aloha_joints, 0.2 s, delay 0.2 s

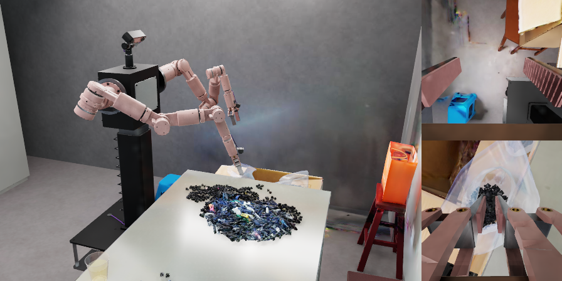R joints -29 106 88 -37 0 73 6, 558 -39 19, 35 15 -93, 39 -92 0, 14. L joints -111 -74 100 -141 -31 135 -51, 393 441 106, 30 -1 -95, 3 -100 2, 81. Camera 1021 -1740 821, -32 88 -34, 94 34 0
[-1.938, -1.286, 1.746, -2.459, -0.534, 2.353, -0.882, 1.00, -0.510, 1.845, 1.533, -0.652, 0.001, 1.270, 0.099, 0.17]

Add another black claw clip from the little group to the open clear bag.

[-1.938, -1.286, 1.746, -2.459, -0.534, 2.353, -0.882, 1.00, -0.499, 1.842, 1.524, -0.731, 0.011, 1.351, 0.106, 0.16]
